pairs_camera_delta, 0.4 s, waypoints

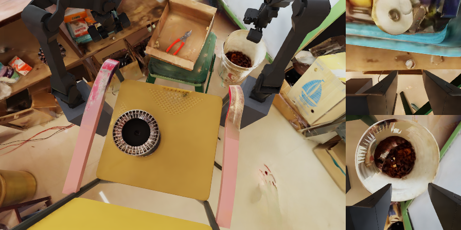R 408 -421 1006, 1 9 100, 42 -91 8, 45. L -296 -393 979, -14 4 99, 86 -49 14, 31. Camera 903, 0 -25 -97

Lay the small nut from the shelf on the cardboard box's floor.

R: position x=+0 y=+0 z=+0 grip=-1 | L: position x=-3 y=+2 z=+40 rotation rx=+0.0 ry=-0.4 rz=-0.5 grip=+1
